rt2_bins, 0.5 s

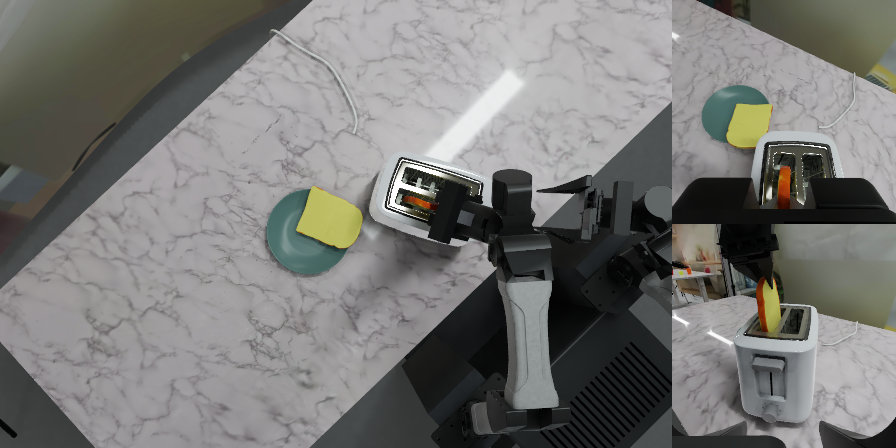R 235 -148 143, 77 63 -14, 63 -77 0, 68. L 384 12 234, 72 29 -63, 47 -87 13, 9. Camera 433 193 1320, 5 -3 -100, -70 -72 -1

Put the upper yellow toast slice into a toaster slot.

0 128 128 128 128 128 128 21 128 128 127 128 129 128 255
